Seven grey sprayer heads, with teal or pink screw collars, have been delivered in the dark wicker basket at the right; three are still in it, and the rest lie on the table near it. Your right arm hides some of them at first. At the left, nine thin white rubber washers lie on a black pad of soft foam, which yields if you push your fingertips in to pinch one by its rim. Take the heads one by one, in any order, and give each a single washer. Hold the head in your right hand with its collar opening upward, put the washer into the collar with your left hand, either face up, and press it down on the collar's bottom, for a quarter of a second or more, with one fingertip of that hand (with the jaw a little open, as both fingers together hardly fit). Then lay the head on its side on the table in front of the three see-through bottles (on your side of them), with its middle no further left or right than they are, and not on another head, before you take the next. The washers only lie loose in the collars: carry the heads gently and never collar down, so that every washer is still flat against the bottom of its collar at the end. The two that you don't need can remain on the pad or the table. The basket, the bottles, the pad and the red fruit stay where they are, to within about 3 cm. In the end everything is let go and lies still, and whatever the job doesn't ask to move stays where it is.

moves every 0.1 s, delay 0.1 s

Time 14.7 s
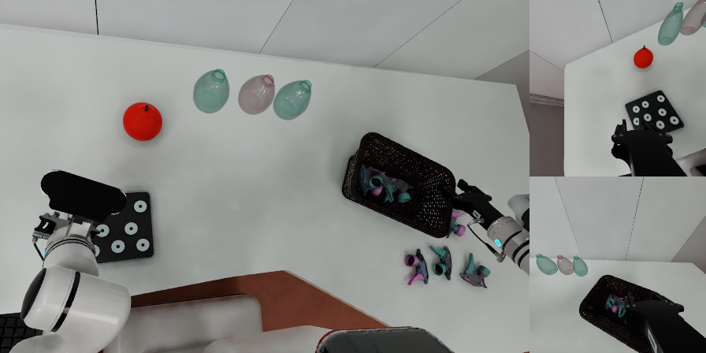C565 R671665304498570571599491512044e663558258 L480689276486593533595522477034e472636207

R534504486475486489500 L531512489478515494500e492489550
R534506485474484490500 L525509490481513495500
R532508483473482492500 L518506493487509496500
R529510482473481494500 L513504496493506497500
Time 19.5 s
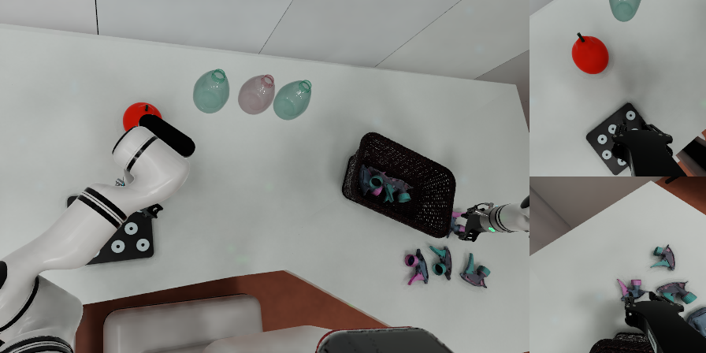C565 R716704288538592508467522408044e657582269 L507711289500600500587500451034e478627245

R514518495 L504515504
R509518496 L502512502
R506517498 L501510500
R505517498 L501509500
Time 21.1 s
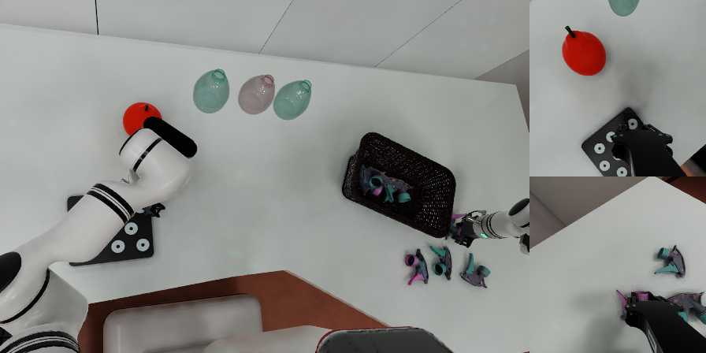C565 R720713286538592507466520408031e659592266 L509714290500600499587500451025e478626247

R501460504 L500472503
R503452504 L500478502
R505447506 L501488502
R503447506 L500496503
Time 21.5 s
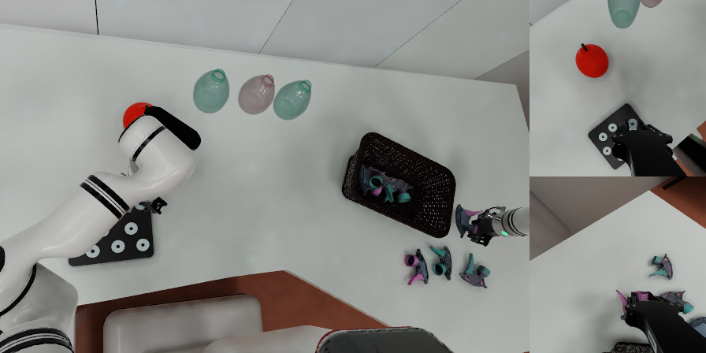C565 R719694286538592507467520408031e658575268 L508704290500600500587500451025e476623249

R502461505
R501475505
R500489501 L501499501
R501496501 L501499502
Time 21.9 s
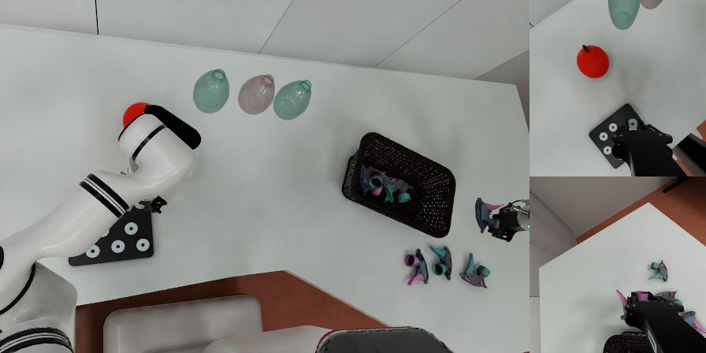C565 R720683287539592508467522408031e657565267 L508704290500600500587500451025e476623249

hold
hold
hold
hold
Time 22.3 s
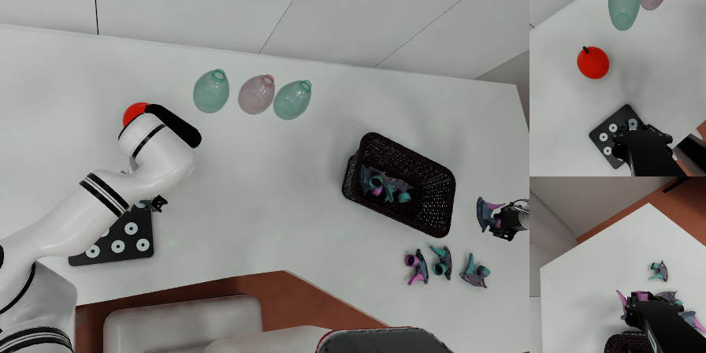C565 R720683287539592508467522408031e657564267 L508704290500600500587500451025e476623249

R496499500502505502490 L501499500
R491498500504509503490 L501498500
R479497502508518506490 L503495500
R470495504513526508490 L504492500
R459493507515533512490 L505489501
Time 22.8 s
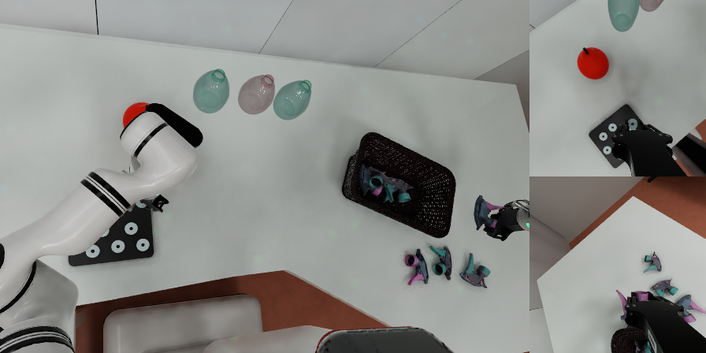C565 R711682287533594509442527423031e656560266 L509702290500600500587500451025e476622250

R455492507516538514490 L506487501
R450492508516538516490 L508484502
R450492507514538518490 L510482502
R450492508512538519490 L511480502
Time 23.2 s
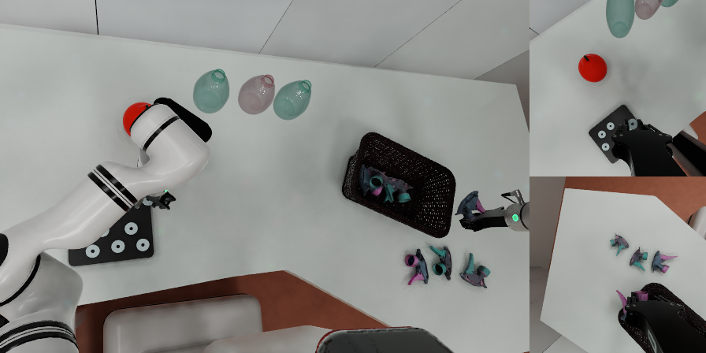C565 R690680288516597515405520475031e655552263 L512695291500600500587500451025e478620253

R448493507511537520490 L513478502
R447494506509535522490 L514476503
R448494506507535523490 L516475503
R446495505504534525490 L517475502
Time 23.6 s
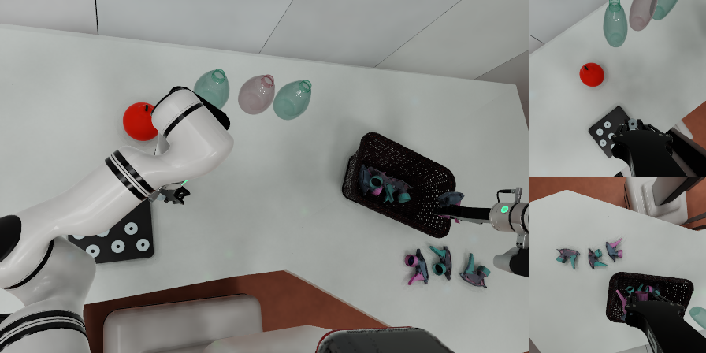C565 R670677291498597524403492523031e656547258 L517687292500600500587500451025e481617257

R445496504503532526490 L518476502
R446496504501530527490 L519477502
R447497502498530528490 L519477502
R445498504497527529490 L520478502
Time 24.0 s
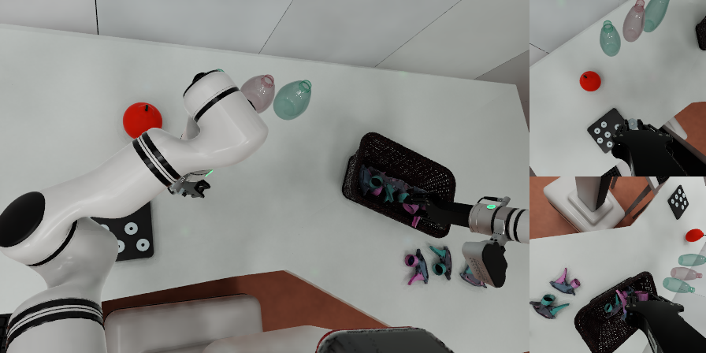C565 R646675293473590533434458562031e660549255 L524677293500600500587500451025e486612262

R442499502496525530490 L521479502
R443500501494522530490 L523481502e515478514
R443500501493520532490 L524482503e515476513
R442501501493517532490 L522482505
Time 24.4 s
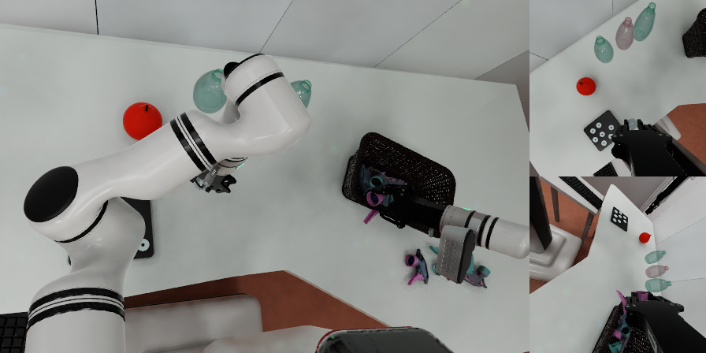C565 R621673296448575542483443580031e663558257 L533669294501600500587499451025e493605267

R442502501493515532490 L524484504
R441502501492512533490 L526487503
R441503500492510533490 L526489502
R439503501493507533490 L524492502
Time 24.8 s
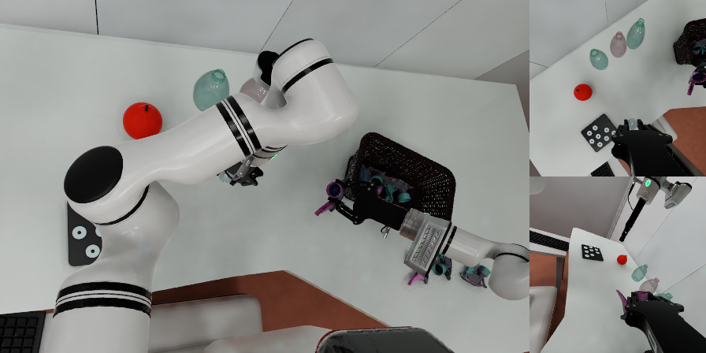C565 R596672298428549549526454585031e663580262 L543662296500600500587500451025e501598270

R439503500492505533490 L522495502e518484503
R438502499494502533490 L519498502e515485502
R437501499495500533490 L515498503
R444501498496499528490 L512499502
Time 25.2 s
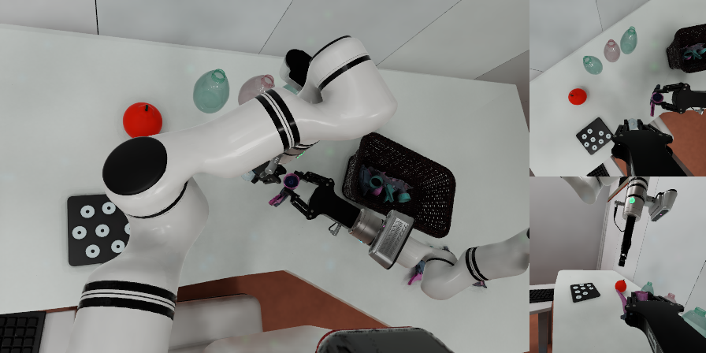C565 R569672300415510551549484586031e653610261 L552660298500600500587500451025e508592271

R451500497497498524490 L511500500
R466500498498498516490 L507501499
R477500497499499510490 L505501499
R491500499500500505490 L502501499
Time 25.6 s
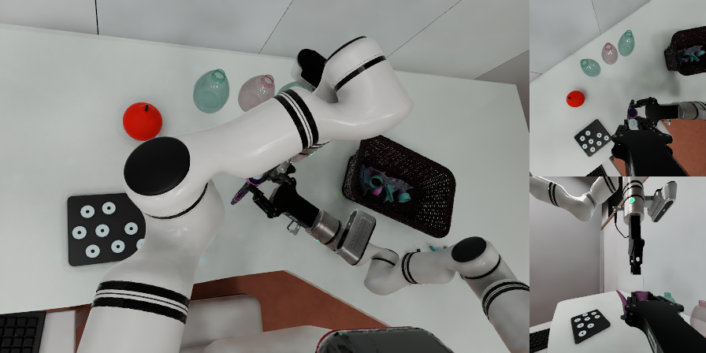C565 R555673300413491549549499587031e639628257 L555660298500600500587500451025e512590271

R496500499
hold
hold
hold
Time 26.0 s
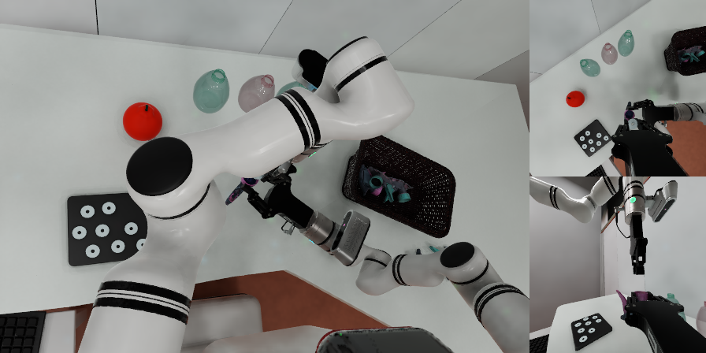C565 R554672300413489549549499587031e637630255 L555660298500600500587500451025e512591271

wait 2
L501508501
L501516503
L500520502499500499500
L500520502
L500517501
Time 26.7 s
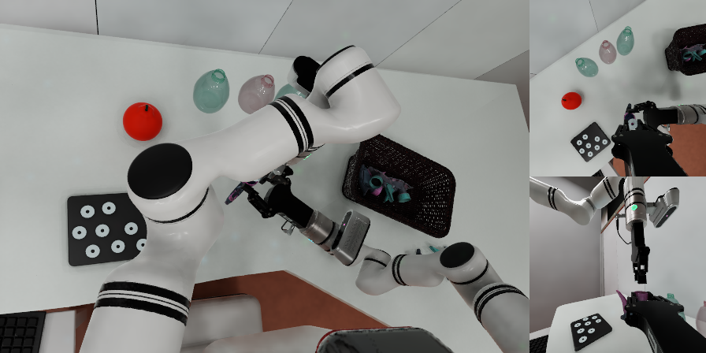C565 R554672300413489549549500587031e637630255 L556667299502600499587498451025e512594270

L500513500
L499507500
L499503501
hold
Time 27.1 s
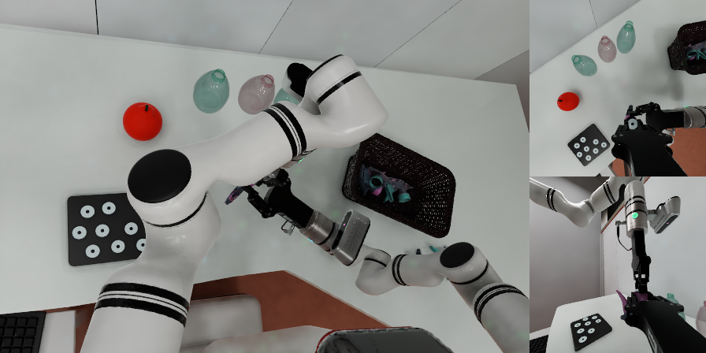C565 R554672300413489549549500587031e637630255 L556670299502600499587498451025e512596269

hold
hold
hold
L500500500500500500514
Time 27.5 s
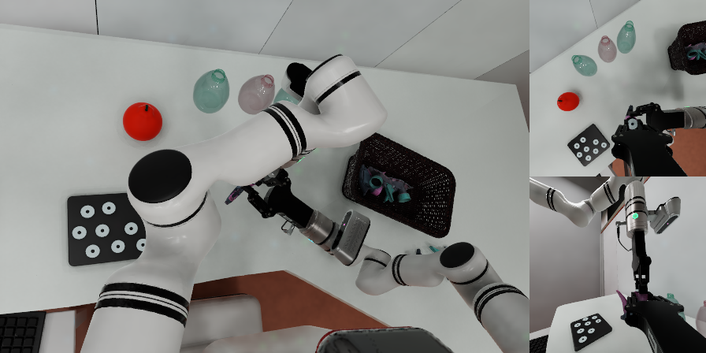C565 R554672300413489549549500587031e637630255 L556671299502600499587498451025e512596269

L500500500500500500508
hold
hold
hold
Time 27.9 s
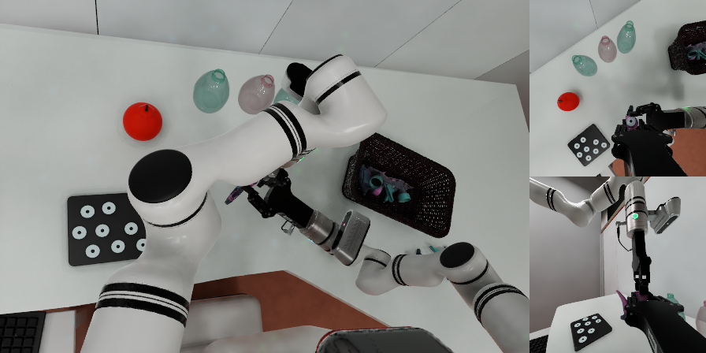C565 R554672300413489549549500587031e637630255 L556671299501600499587498451033e512596269

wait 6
L496499502
L492498504
L488498506
L487498507
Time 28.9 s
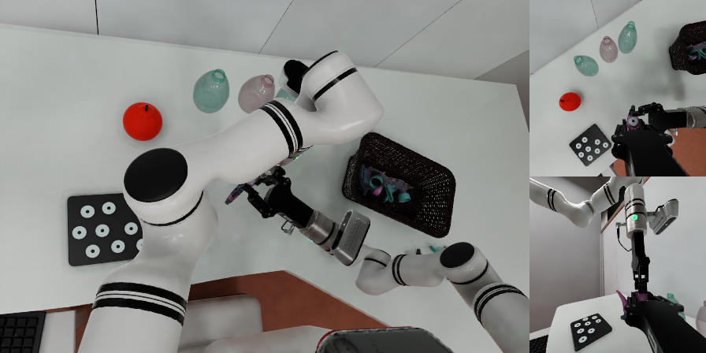C565 R554672300413489549549500587031e637630255 L553670300501600499587498450033e511595270

L492500504
L497502501
L499506500
L500509500
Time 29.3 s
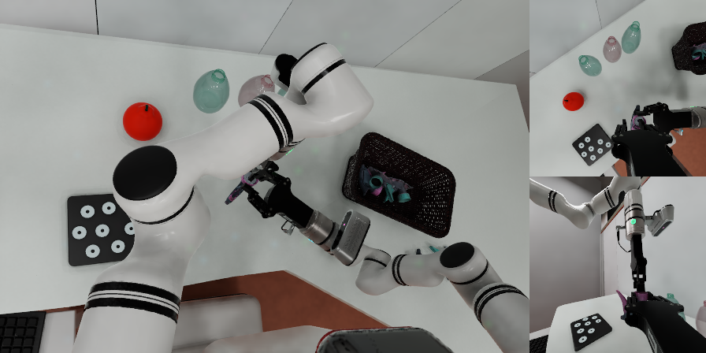C565 R554672300413489549549500587031e637630255 L551671301502600499587498451033e509596270

L500509500
L499507500
L499504500
L499502499
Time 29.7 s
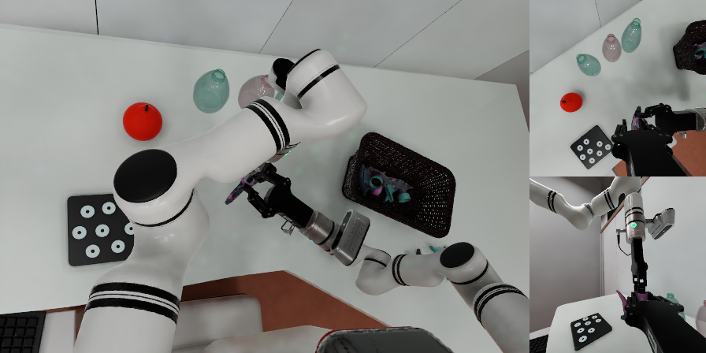C565 R554673300413490549549500587031e637630255 L551673301502600499587498451033e509597270

hold
hold
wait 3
L499493500
L499486500
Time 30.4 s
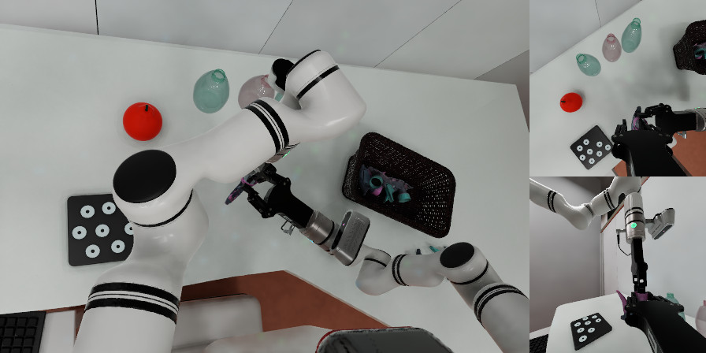C565 R554672300413489549549500587031e637629256 L551673301501600499587498451033e508597270

R500502503497500498490 L488477499
R500507506494501495490 L478472497
R501512514489502490490 L456484493
R501516519483502487490 L441496489
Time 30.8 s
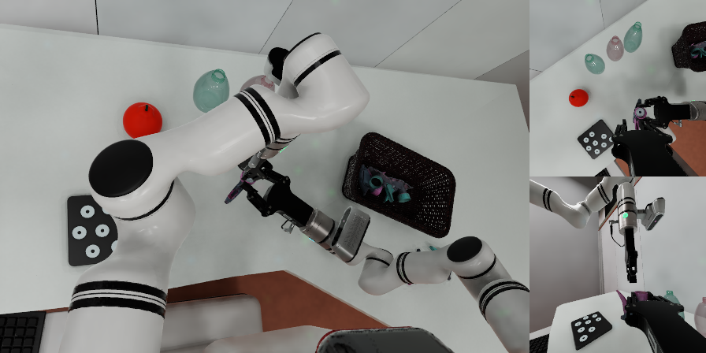C565 R554674301414496550550504586031e639626259 L544665299501600499587498450033e502596270

R502517524481503485490 L435520486
R502518525480505484490 L440537486500499501500
R501518524479507484490 L443545484
R501518523479507485490 L445545485
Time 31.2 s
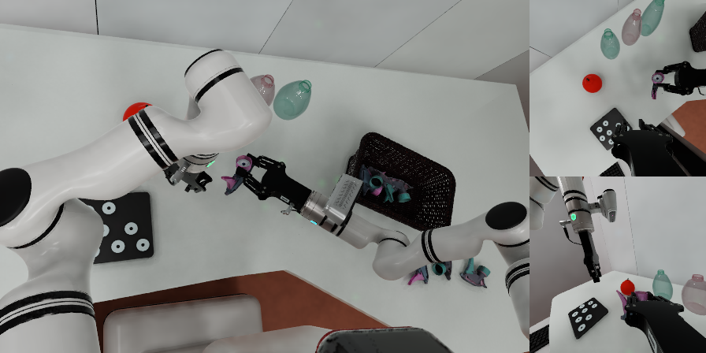C565 R554682311420529552558517580031e643610270 L520675294501600499586499449033e480606263

R501517522478509486490 L448550486
R501516522479511486490 L451553487
R498515520479513488490 L460550489501498501500
R497513520479515489490 L466547491
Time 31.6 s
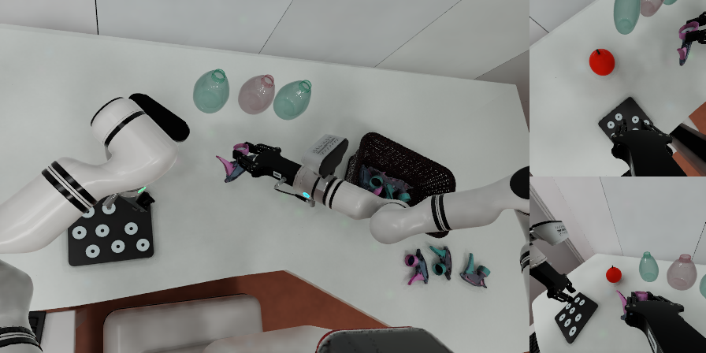C565 R555691322440564549577528558031e631592280 L498698288500600500587500450033e466616248

R496512518480517490490 L479533494
R495510519481520491490 L488520496
R493510517482522492490 L497509500
R490508517484523493490 L498503500
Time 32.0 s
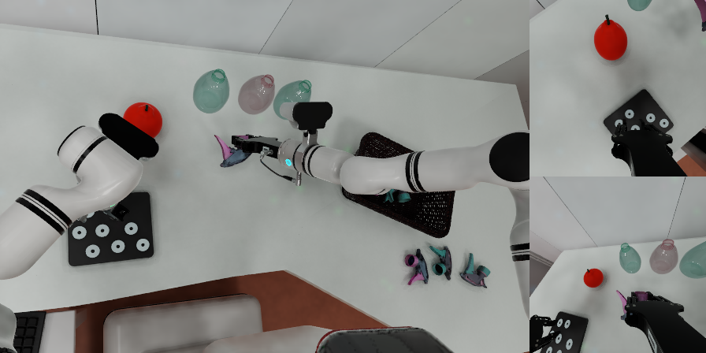C565 R557696329462582543592530524031e609581283 L492708286500600500587500451033e463620242

R489515512487519492490
R492522508489517492490
R497531498492509495490
R499535494496502497490
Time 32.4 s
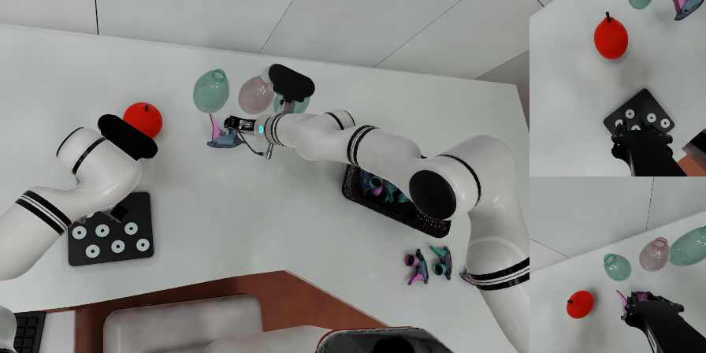C565 R553703337482591537597523490031e586586276 L492708286500600500587500451033e463620242

R505533493497501498490
R502525494
R504514495
R503506496
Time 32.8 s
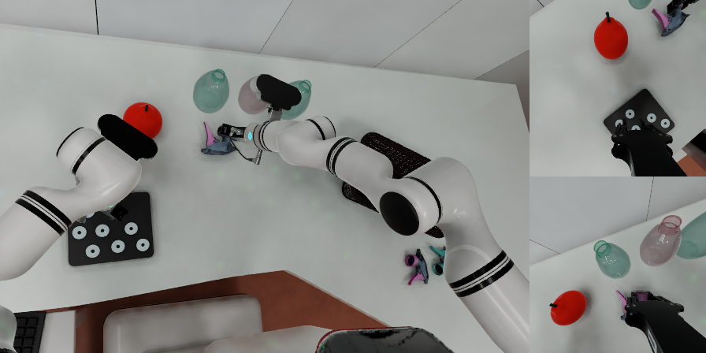C565 R554713336483592535597522488031e586597275 L492708286500600500587500451033e463620242

R502501499e504500502
R502501499
R504500501
R503500500
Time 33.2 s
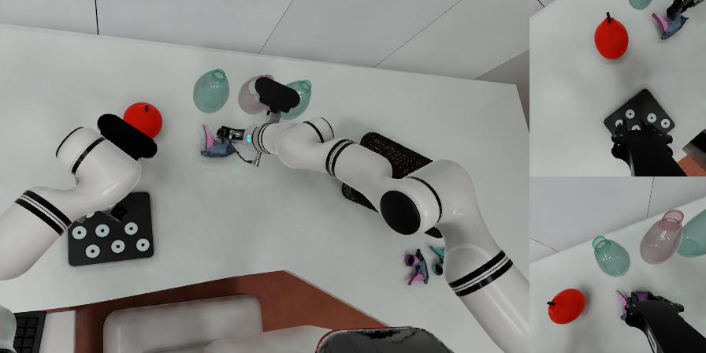C565 R554713335484592534597521489031e587598275 L492708286500600500587501451033e463620242

hold
hold
R500502499
R501504499
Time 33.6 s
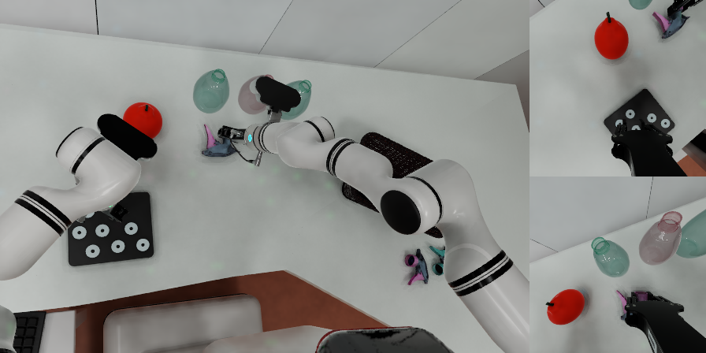C565 R555713336484593534597521489031e587598275 L492708286500600500587501451033e463620242

R500505499
R500505499
R500505500
R501505499
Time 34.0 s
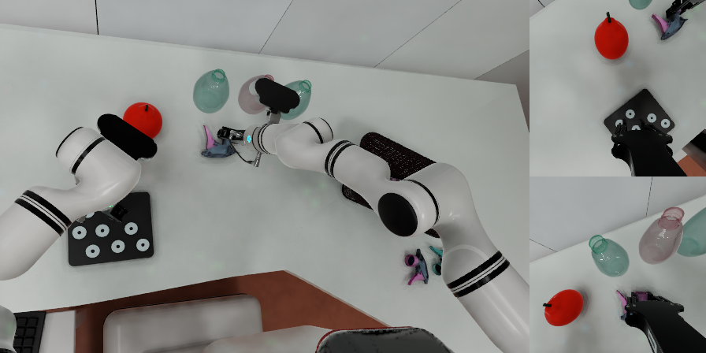C565 R554715336484592535597522488031e587600274 L492708286500600500587500451033e463620242

R501506497e507506501
R500500500500500500490
R500500500
hold
